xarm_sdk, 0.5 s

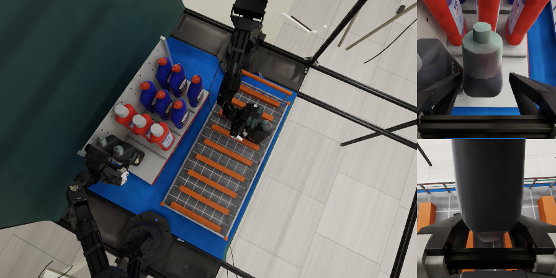R -215 -118 132, -75 4 -66, 6 100 -1, 41. L 195 212 205, -5 -67 -74, -100 6 1, 59. Camera -139 164 1029, 9 -19 -98, -90 -44 0
right.set_servo_cartesian([-214.6, -118.1, 132.2, -179.4, -48.9, 176.1])
right.set_gripper_position(551)
left.set_servo_cartesian([195.0, 212.1, 205.1, 178.9, -42.3, -92.9])
left.set_gripper_position(799)

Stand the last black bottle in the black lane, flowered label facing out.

right.set_servo_cartesian([-208.4, -112.5, 191.4, -180.6, -49.2, 174.1])
right.set_gripper_position(0)
left.set_servo_cartesian([183.4, 240.3, 281.2, 181.6, -37.9, -89.8])
left.set_gripper_position(812)
